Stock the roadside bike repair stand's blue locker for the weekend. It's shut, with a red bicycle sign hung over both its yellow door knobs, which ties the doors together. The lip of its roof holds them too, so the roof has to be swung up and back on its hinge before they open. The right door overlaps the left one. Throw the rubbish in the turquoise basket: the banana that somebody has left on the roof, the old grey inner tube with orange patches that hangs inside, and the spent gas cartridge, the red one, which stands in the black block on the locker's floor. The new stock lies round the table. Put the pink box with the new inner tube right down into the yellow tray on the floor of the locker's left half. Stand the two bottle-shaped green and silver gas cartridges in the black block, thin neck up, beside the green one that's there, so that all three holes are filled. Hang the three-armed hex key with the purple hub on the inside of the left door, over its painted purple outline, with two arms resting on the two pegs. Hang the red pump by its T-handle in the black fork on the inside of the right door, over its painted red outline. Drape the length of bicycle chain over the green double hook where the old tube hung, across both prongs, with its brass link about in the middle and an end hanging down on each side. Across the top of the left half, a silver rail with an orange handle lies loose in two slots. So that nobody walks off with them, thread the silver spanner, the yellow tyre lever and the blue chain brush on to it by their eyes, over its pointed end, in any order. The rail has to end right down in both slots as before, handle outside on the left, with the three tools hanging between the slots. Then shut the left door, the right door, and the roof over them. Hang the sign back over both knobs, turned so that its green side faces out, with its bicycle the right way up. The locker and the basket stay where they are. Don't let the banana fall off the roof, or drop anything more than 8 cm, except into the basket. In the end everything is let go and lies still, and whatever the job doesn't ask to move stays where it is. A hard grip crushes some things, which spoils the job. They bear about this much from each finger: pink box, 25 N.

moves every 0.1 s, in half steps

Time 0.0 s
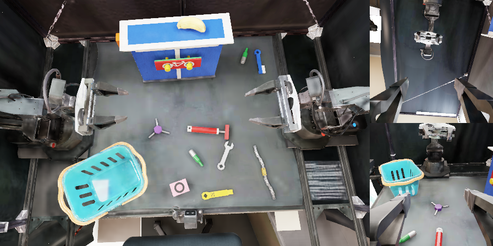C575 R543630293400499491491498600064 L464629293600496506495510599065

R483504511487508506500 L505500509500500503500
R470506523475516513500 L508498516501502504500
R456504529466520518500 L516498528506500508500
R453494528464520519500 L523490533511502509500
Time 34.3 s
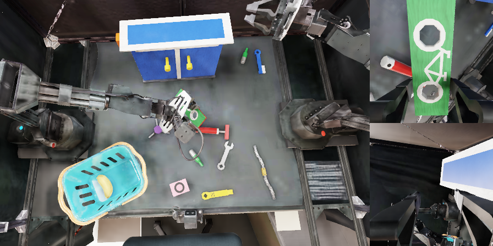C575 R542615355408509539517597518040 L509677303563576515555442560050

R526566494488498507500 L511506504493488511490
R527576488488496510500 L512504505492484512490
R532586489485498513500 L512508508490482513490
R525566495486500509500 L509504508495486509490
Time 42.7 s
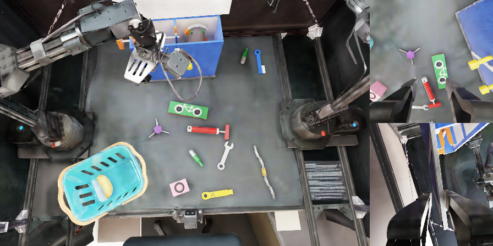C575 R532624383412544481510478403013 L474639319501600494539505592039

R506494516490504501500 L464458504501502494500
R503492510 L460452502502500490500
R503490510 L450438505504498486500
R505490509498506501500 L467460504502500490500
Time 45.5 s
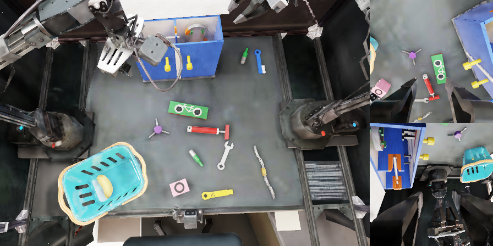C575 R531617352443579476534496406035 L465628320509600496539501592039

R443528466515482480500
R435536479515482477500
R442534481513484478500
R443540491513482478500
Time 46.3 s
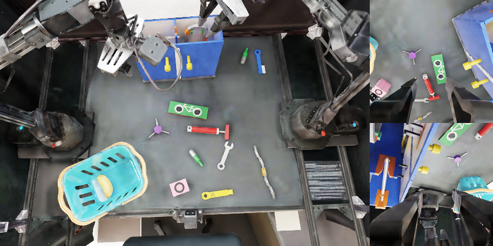C575 R514626349464591481549501413035 L465628320509600496539501592039

R485532510508492488500
R485536507508492488500
R487530503507490489500
R488524502506490492500
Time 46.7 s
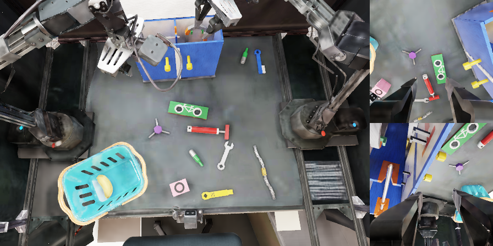C575 R512630351469593483551501414035 L465628320509600496539501592039

R491524502506492492500
R491524502506492492500
R492520499505492493500
R492522499505492493500
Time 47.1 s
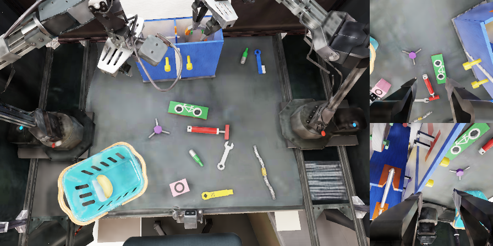C575 R511633352472595484554502416035 L465628320509600496539501592039

R494514499505494496500
R496508498503496497500
R497506497
R499508496
R499506496
R499508496
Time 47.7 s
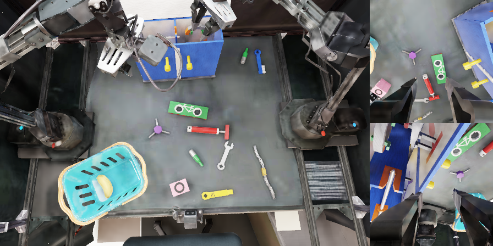C575 R510634352473595485555502416035 L465628320509600496539501592039

R497506497
R500504497
hold
hold
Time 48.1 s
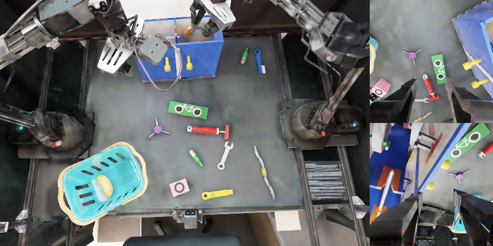C575 R510635352474595485556502417035 L465628320509600496539501592039

hold
R499528498
R500558497
R503572497
R505568496
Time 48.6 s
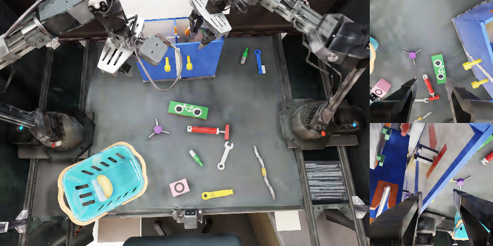C575 R510644352475596484556501417035 L465629320509600496539501592039

R505538496
R504514499
R505494496
R506490498
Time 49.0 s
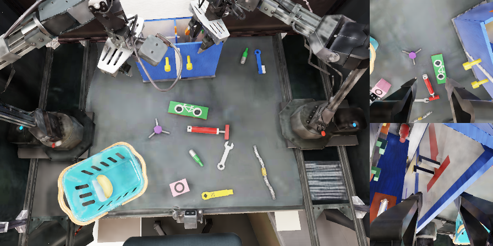C575 R510650352475596484556501417035 L465629320509600496539501592039

R506490498503500500483
R503490497501500502483
R503494497501500502490
R503496497
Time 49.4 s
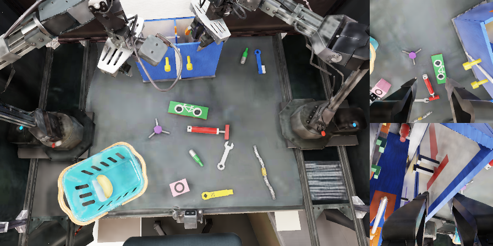C575 R510649352475596485556502417019 L465629320509600496539501592039

hold
hold
R504500483500484497500
R507502465502470496500
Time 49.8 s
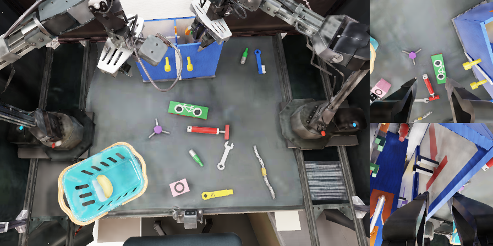C575 R511649351476596485560502420019 L465629320509600496539501592039

R511502454502460496500
R517500452503458495500
R521500454503458495500
R525500455503458495500
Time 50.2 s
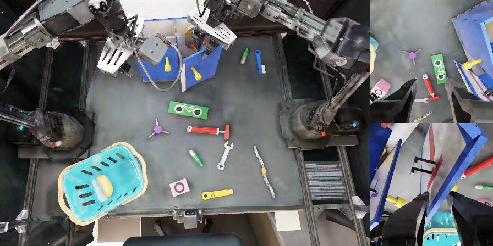C575 R514649343483597481579502439019 L465629320509600496539501592039

R531502459505458496500
R535500461505458496500
R533502470503464497500 L513502528500496500500
R530500477503468497500 L526506554500494500500
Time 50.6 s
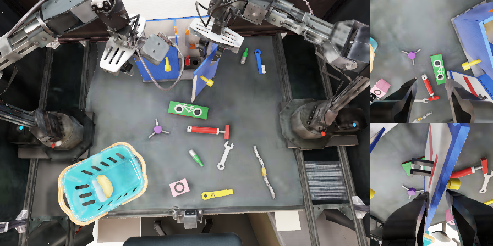C575 R518648337488597481591503458019 L466629320508600495539501592039

R529502481502472496500 L532502572502492499500
R530504483502472496500 L533498580503496495500
R531502487503472497500 L534496578505502493500
R531502490503474497500 L532496575505502493500
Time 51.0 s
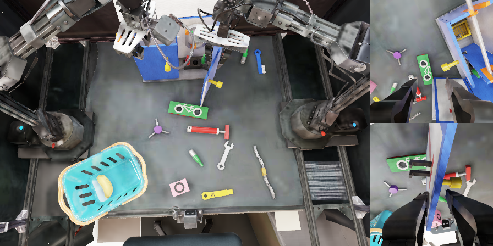C575 R524648334493598481597503477019 L472631335509600497537500593039

R532502492503472497500 L532504572502502496500
R535504495503470497500 L530516571
R533504496504472499500 L528520565500502500500
R537504500504472499500 L518538540
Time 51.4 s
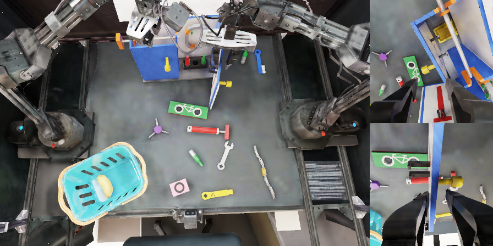C575 R529648333496598482600503493019 L477635346509600497538500593039

R537504503506472498500 L507556518498502501500
R532504504503476497500 L502556506
R536504509503472497500 L500532500
R543506514503466497500 L499510498
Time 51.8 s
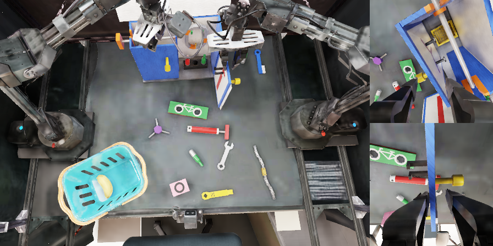C575 R536648332499599484599503515019 L478644349508600496538501592039

R548506523506462498500 L497526500
R547506528506462498500 L497548500
R547506534504464499500 L497532500
R545504538504464499500 L497506500
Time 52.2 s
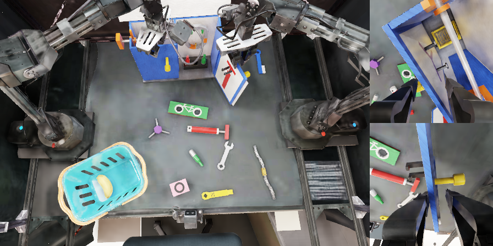C575 R543648335502599488591503541019 L478652349507600495538502592039

R541506544504464499500 L497490500
R537506547506464501500 L499486498
R532506551506464501500 L499484498502500496481
R529506554506466501500 L497486500502500499481
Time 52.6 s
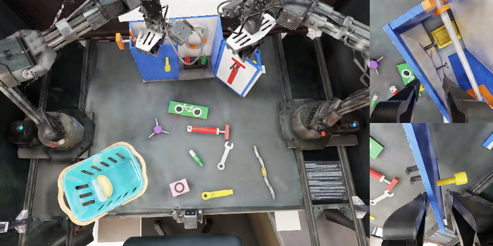C575 R549648341504600492577502564018 L478651348508600495538501592026

R525508558506466501500 L497492481502516499489
R520506559504464502500 L499494464501532502500
R512506542503480500500 L496496451501540502500
R507506528 L497500440501544502500
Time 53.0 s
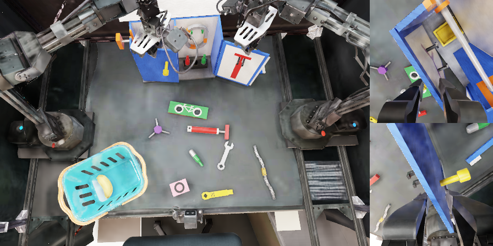C575 R552648347504600495563502578018 L477650344507600495554501584020

R500506518 L491498442501544502500
R500506516 L486500446501544502500
R499506514 L481502449501544502500
R499506514 L476502452501544502500
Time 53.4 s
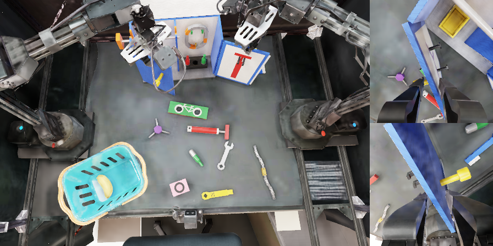C575 R552648348504600495563501577018 L474650336505600495575500566020

R497494513500502500509 L470502458501542504500
R498480510500500500509 L468504459501542504500
R498450504500500500505 L465504464503542503500
R497432500 L464504470503540503500
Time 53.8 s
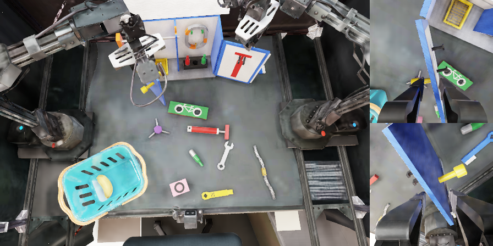C575 R552643350504600495564501577027 L468649330503600495590499544020

R499442498 L474506478500528503500
R497468497 L469508484500528503500
R499488498 L460508484500536503500
R496496498 L456508487501540504500
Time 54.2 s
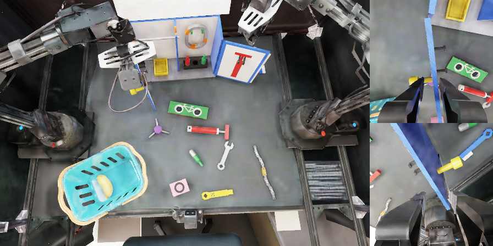C575 R552637350504600495564501577027 L462649327503600496597498524020

L453506490501540504500
R496500498 L450508500501540504500
L449508504501540504500
L452510508501536504500
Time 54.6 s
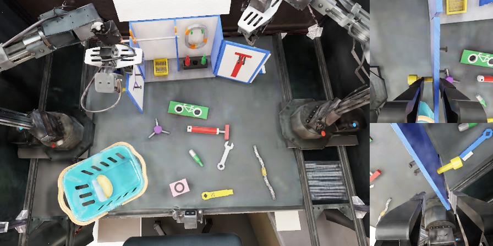C575 R552637350505600495564501577027 L454648326502600497600498497020

L461510512501532504500
L466512513499524506500
L479512509499514506500
L482512510499510506500
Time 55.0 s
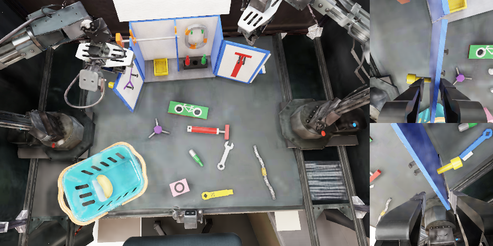C575 R552637350505600495564501577027 L449648328502600498598497482020

L484512508499512506500
L482512513499512506500
L482512513499512506500
L483512514499512506500
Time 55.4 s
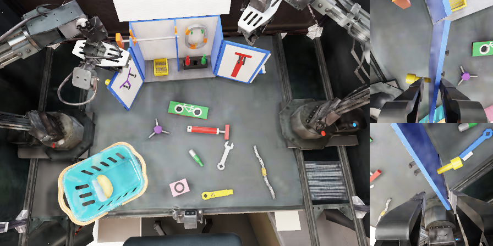C575 R552637350505600495564501577027 L446648329502600499596498473020

L483512511498512507500
L489512509498506507500
L492514506497500505500
L495514504
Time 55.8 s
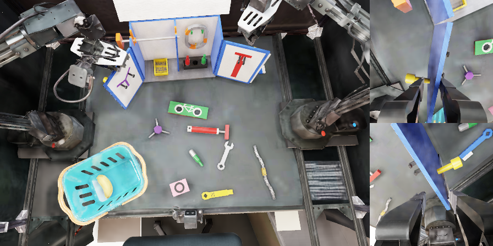C575 R552637350505600495564501577027 L445648330502600499595498469020

L497514503
L497514503498500507500
L497512503498500507500
L498512501
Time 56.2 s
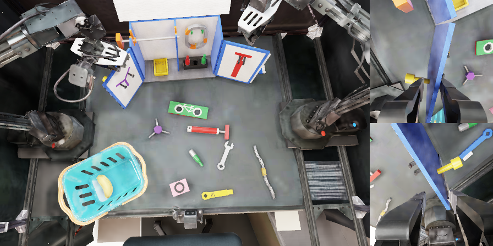C575 R552637350505600495564501577027 L445649330501600499595499469020

L500506500
L500504500
hold
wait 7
L501488502500500500508
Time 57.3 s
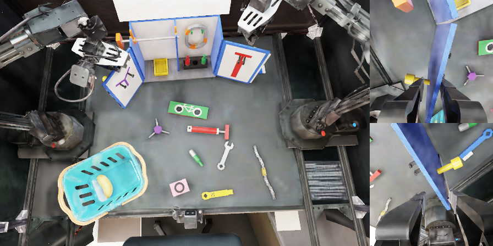C575 R552637350505600495564501577027 L444650330499600498595500469021

L501476502499500498508
L503442503500500497505
L505414503
L505434503
